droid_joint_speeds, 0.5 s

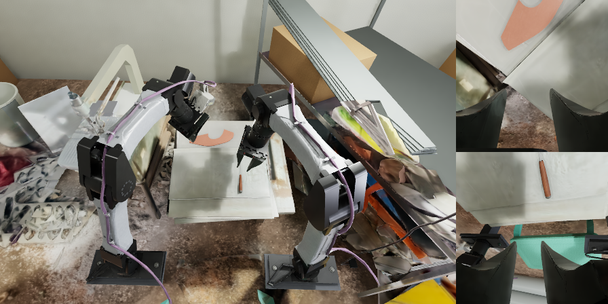R joints 25 103 99 -80 -12 42, 270 -79 158, 0 23 -97, -28 -94 -22, 29. L joints -20 115 108 -63 8 20, 404 111 126, 27 -24 -93, -67 -75 0, 54. Camera -91 -28 811, 53 0 -85, 2 -100 1

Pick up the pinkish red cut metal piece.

[-0.12, 0.04, 0.04, -0.05, -0.28, 0.11, 0.66, -0.08, 0.39, 0.35, -0.05, 0.10, 0.29, 0.38]
